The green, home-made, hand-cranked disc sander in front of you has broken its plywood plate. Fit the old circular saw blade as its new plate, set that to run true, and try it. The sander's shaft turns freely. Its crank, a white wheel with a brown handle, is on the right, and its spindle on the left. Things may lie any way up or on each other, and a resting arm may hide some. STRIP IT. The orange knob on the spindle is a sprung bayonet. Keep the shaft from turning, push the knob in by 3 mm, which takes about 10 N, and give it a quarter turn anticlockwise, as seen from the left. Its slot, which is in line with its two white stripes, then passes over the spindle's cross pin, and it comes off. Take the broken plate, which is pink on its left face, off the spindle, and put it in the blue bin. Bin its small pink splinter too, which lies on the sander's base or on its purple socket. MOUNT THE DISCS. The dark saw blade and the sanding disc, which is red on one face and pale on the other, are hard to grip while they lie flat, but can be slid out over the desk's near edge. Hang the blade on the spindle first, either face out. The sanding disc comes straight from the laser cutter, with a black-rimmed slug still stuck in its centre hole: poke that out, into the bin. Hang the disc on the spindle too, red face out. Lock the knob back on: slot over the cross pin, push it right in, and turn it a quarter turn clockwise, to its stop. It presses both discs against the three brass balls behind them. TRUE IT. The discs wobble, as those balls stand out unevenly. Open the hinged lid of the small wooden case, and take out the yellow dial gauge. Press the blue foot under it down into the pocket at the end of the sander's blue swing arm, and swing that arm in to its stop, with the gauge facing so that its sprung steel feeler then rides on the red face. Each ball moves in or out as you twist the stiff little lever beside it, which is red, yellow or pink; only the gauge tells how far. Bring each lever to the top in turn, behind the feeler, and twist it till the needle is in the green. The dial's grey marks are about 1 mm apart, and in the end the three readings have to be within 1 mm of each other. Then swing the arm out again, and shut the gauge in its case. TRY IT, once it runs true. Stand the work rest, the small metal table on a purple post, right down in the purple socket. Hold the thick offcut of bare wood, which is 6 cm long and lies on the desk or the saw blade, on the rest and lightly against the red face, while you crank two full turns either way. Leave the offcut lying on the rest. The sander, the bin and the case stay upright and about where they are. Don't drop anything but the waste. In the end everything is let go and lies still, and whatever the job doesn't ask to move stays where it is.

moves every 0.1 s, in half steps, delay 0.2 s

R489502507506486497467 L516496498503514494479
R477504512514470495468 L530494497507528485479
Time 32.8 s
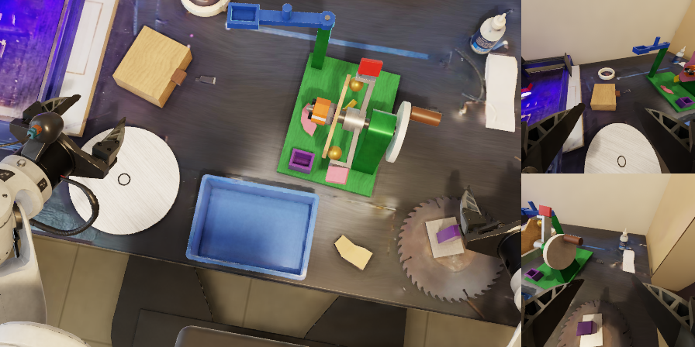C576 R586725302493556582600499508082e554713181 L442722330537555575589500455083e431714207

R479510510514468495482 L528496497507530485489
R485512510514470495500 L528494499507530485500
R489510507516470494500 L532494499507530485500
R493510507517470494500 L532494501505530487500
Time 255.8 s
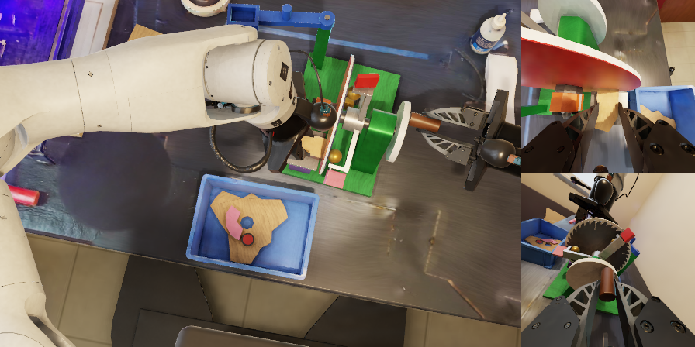C576 R558724324416533543523450584020e612676222 L520737318535593492479500402032e424655300

R490510465
R491518469
R491524471
R494532479
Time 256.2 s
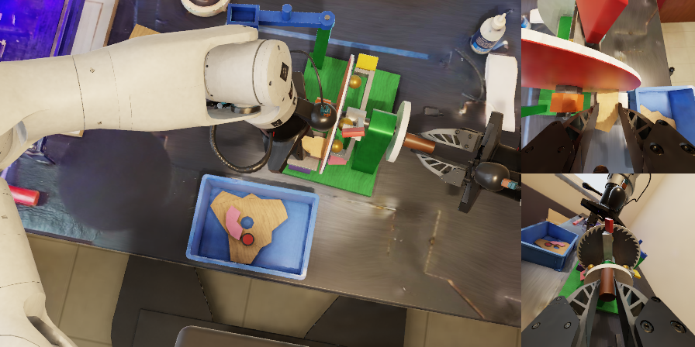C576 R556726317416533543523450584020e613672217 L520737318535593492478500402032e424653301

R494538481 Le506482503
R497542490 Le506480503
R500546498
R503546508
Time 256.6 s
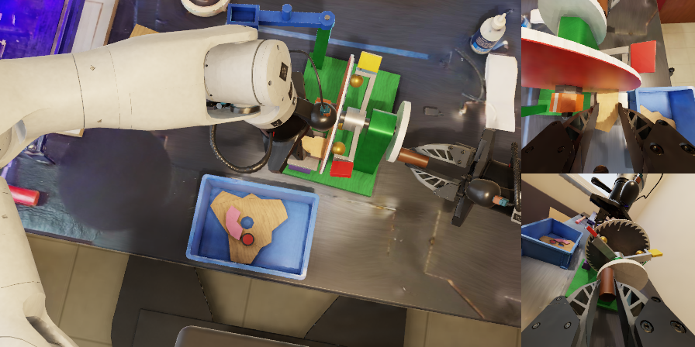C576 R555732314416532543523449583020e613673215 L520737318536593492479500402032e425652301

R506542516
R507534525
R509530531 L500500498
R512522535 Le506484501
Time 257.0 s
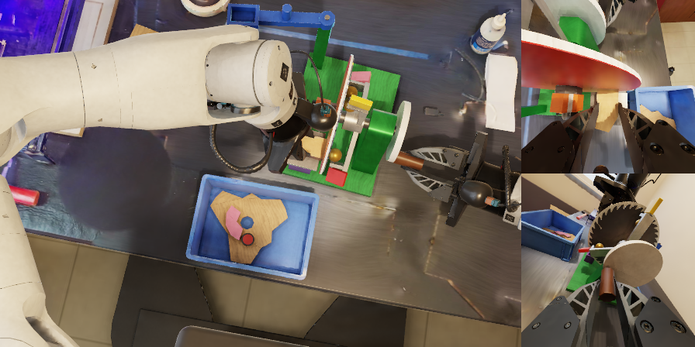C576 R556740316416532543523450583020e610679219 L520737318535593492478500402032e425650301

R512514539 Le508482503
R512504541
R512496543
R512486541
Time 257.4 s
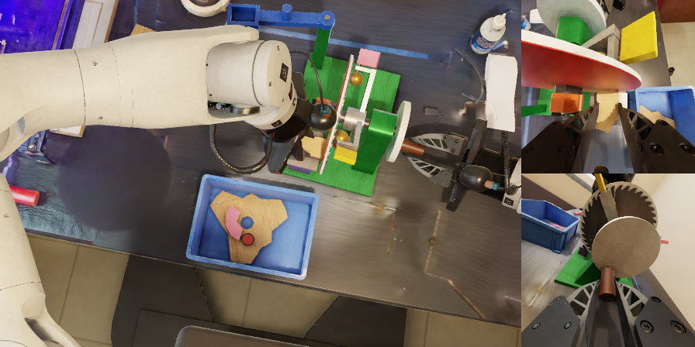C576 R558744323416532543523450583020e607684225 L520737318535593492478500402032e426648301

R512480539
R509472533e492506517
R509464529e495502513 L502502500
R506458521 Le508486501
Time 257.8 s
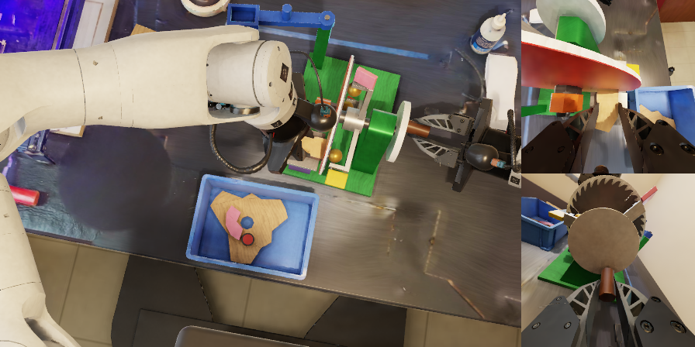C576 R560741330415533542522450584020e605686231 L520737318535593492478500402032e426648301

R504452516 Le508484501
R501442508
R498444498
R495456486
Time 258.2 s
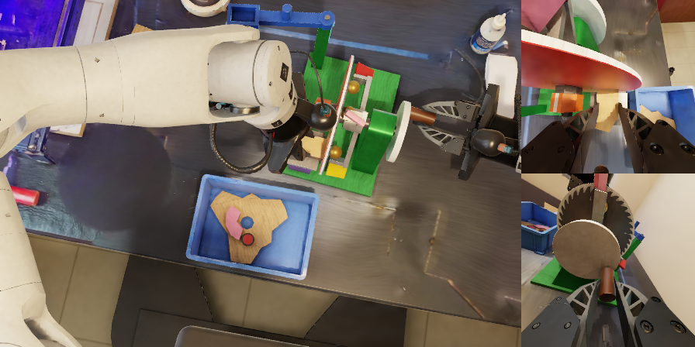C576 R560735332416534543523451584020e606684231 L520737318535593492478500402032e427646301

R494460479
R491468471
R491474467
R488484463
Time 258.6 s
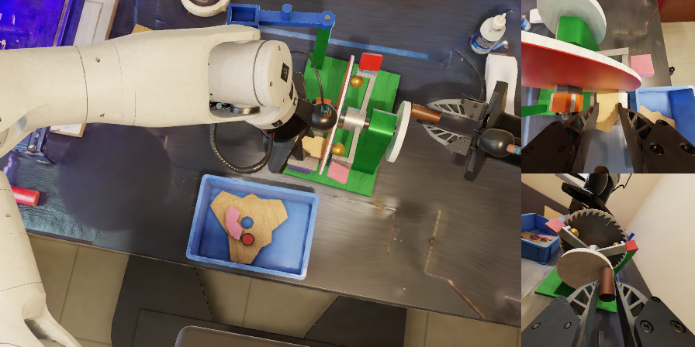C576 R560726329416533543523450584020e609680226 L520737318535593492478500402032e427646301

R488492461 Le506488501
R488502461 Le506488501
R488508461
R490518465
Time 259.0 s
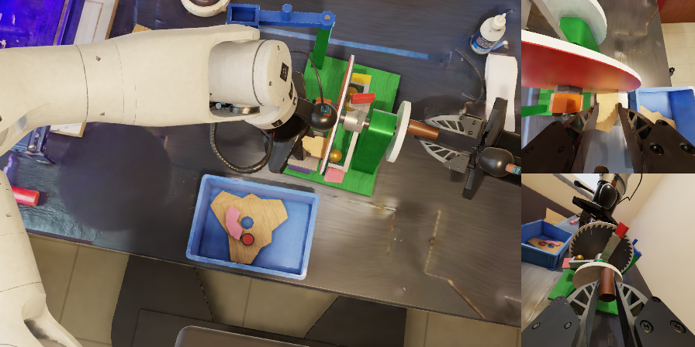C576 R557724321416533543523450583020e612675219 L520737318536593492479500402032e427645301

R491524467
R493532473
R494538477
R497544486
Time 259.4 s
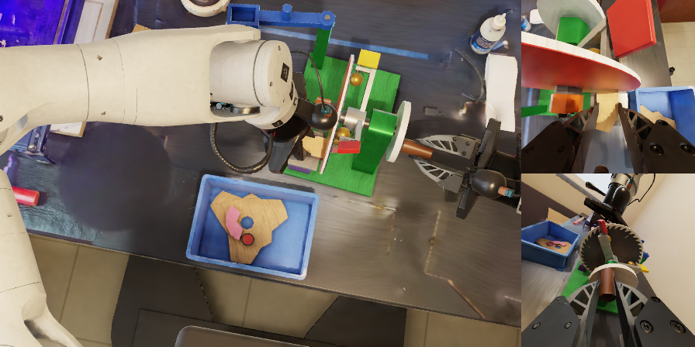C576 R556728315416533544523449583020e613673215 L521737318535593492478500402032e428644302

R499550494
R502550504
R503544514
R506538523 Le506490501
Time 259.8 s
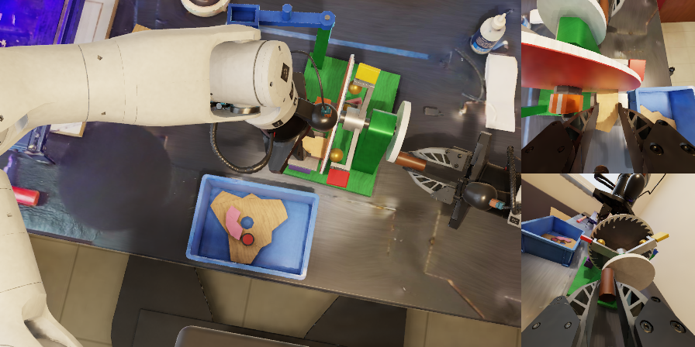C576 R555736313416532543523449583020e612676216 L521737318535593492478500402032e428644302

R509534529 Le506490501
R512524535
R512518539
R512508543
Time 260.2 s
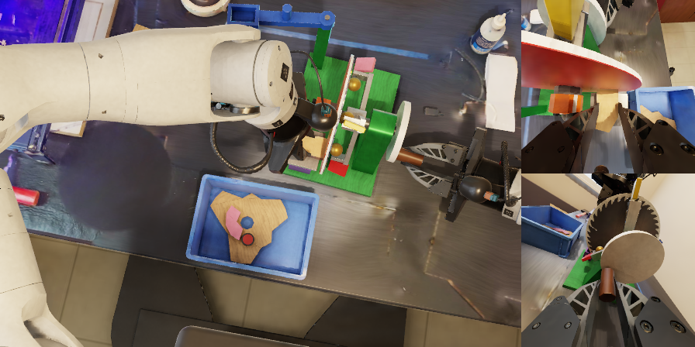C576 R556742318416532543523450583020e609683221 L521737318535593492478500402032e428643302

R512500543
R512490541
R512484541
R512474537
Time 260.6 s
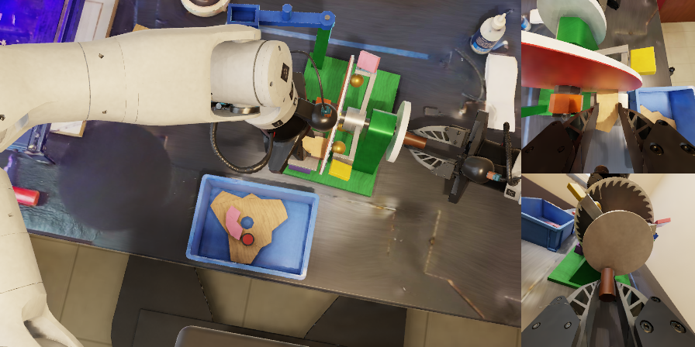C576 R558744325415533542523450584020e606686227 L520737318535593492478500402032e428643302

R510466535
R507458527
R506450523
R503444512
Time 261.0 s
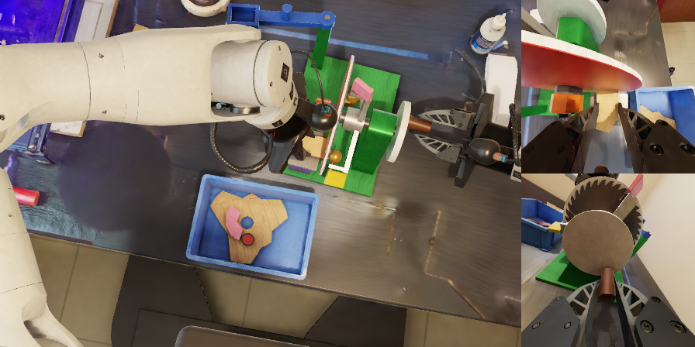C576 R560740331416534541522451585020e605686231 L521737318535593492478500402032e428643302

R500442502
R497452488e514486476
R494462484e511488475
R497474488
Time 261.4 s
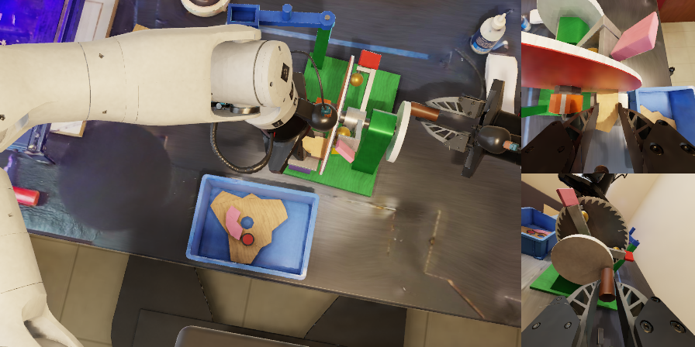C576 R560730332416533543523451584020e607683230 L521737318535593492478500402032e428643302

R497484486
R494486484 Le506492501
R494486484 Le506492501
R497490486
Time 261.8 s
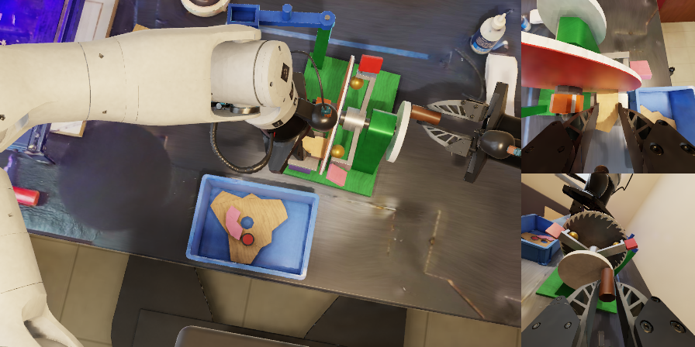C576 R560726329416533543523450584020e609681226 L521737318535593492478500402032e428643302

R497492490
R497494492
R497496492
R497496492
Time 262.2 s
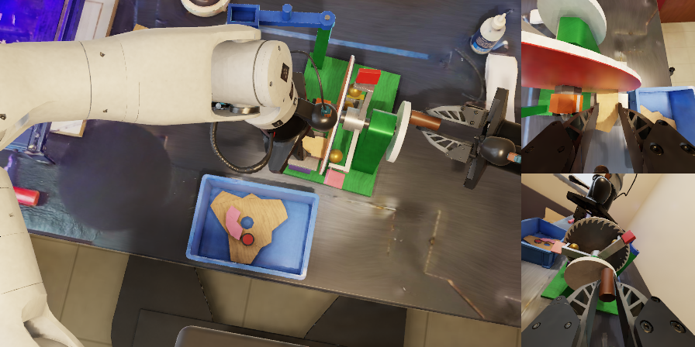C576 R559725326416533543523450584020e610678223 L521737318535593492478500402032e429642302

R497498490
R497498490
R497498494
hold
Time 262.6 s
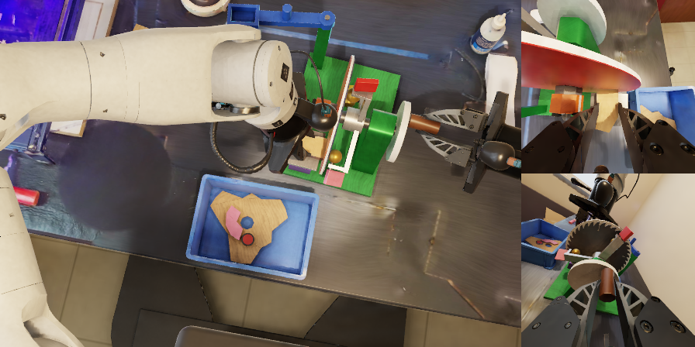C576 R558724325416533543523450583020e611677221 L521737318535593492478500402032e429642302

hold
hold
R500498498500500500525 L500500498500500502514
R500498500500500500524 L500500498500500502512
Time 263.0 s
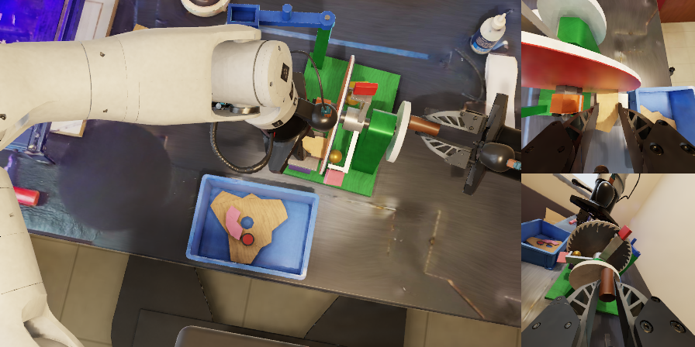C576 R558724324416533543523450583020e611677221 L521737318535593492478500402032e429642302

R527490489500500500519 L490478501500500500509
R554480480 L479454508
R553484486 L481456514
R546488517 L470460517
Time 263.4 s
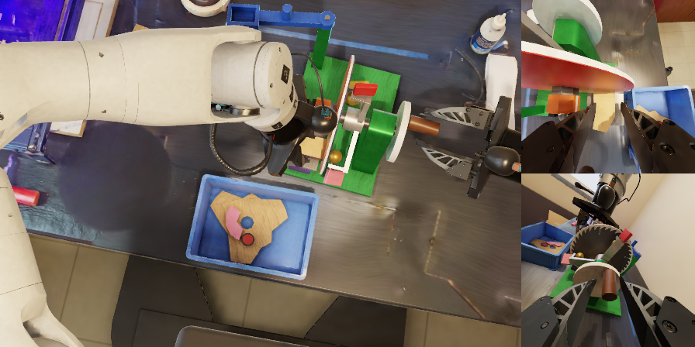C576 R561722322415533542522450584043e612676220 L519735317535593491478499403042e428641301

R546490539 L455460517
R547484549 L452462523
R539486542 L460470520
R530488537 L467476515
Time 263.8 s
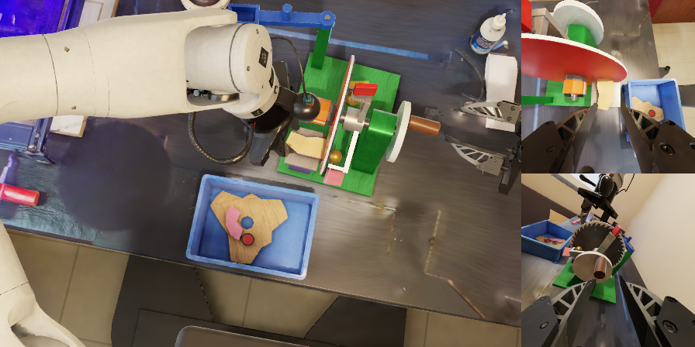C576 R570721324415534541522451584043e612676223 L513728319535593491478499403042e422636298

R523490532 L473480513
R519492526 L479484512
R516494520 L481486512
R514494517 L485488510e485504493
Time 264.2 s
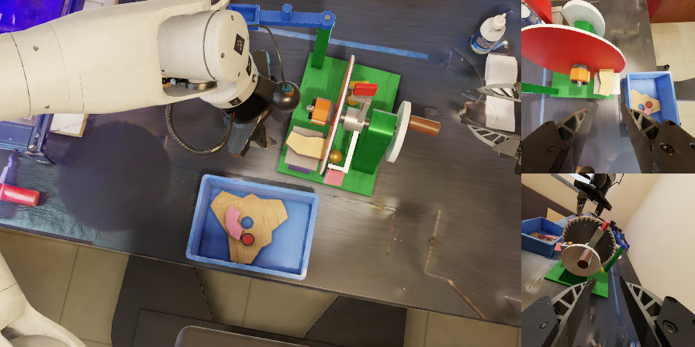C576 R575719330416534542522451584043e610678229 L507724321535593491478499402042e417634296

R512494515 L487490507e485506493
R509496513 L490492505
R507496513 L490492505
R507496511 L491490507
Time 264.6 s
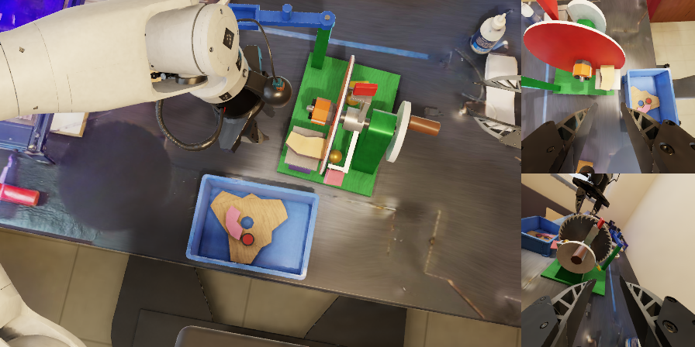C576 R578719333416533542522450584043e608679232 L504723322535593492478500402042e414634294

R509496511 L491490507
R507496509 L493492507
R503496508 L494494505
R502498504 L496496504
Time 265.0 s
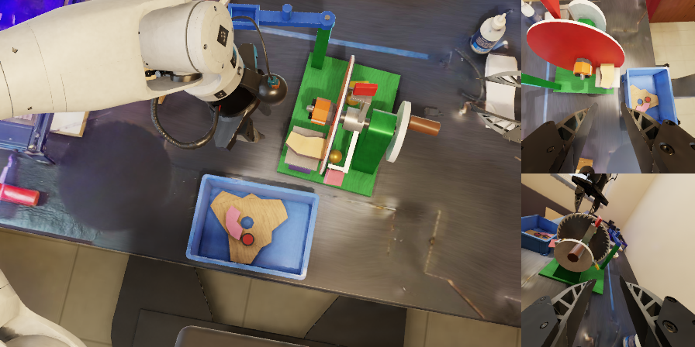C576 R579718334416533542522450584043e608679234 L503722322535593492478499402042e413633294

R502498504 L496496504
R502498504 L498496504
R500498504 L498496504
L498496504
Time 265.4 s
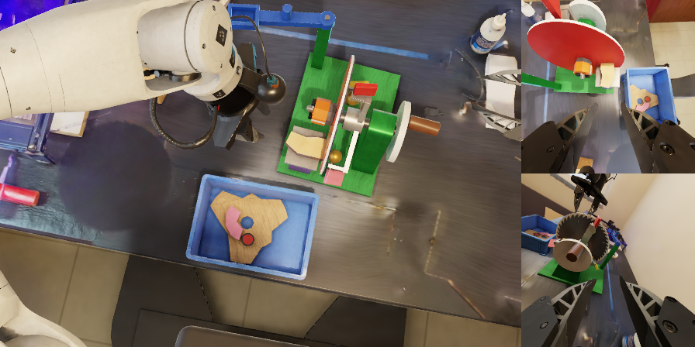C576 R579718335416533542522450584043e608679235 L503722322535593492478499402042e413633294

L498496504
L498496504
L498498504
L498498504
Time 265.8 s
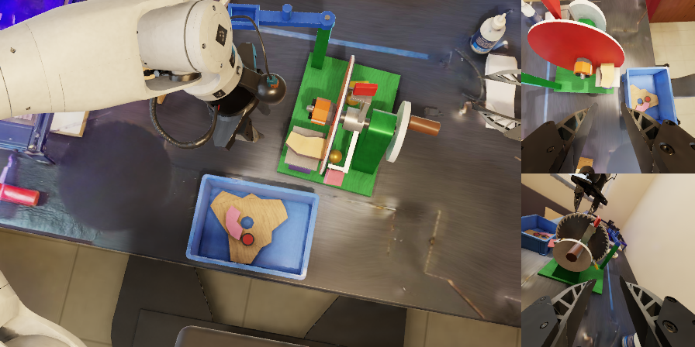C576 R579718335416533542522450584043e608679235 L503722322535593492478500402042e413633294

hold
hold
hold
hold
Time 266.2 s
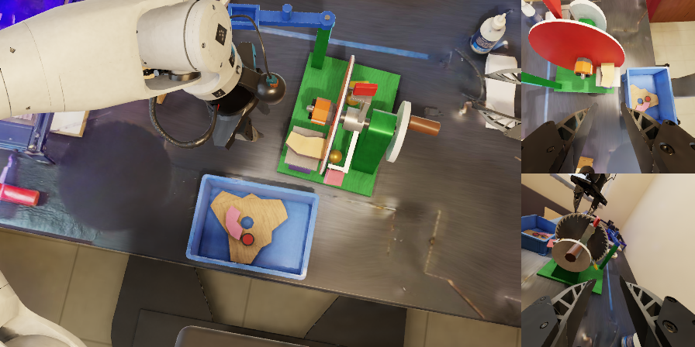C576 R579718335416533543523450584043e608679235 L503721322535593492478500402042e413633293

done
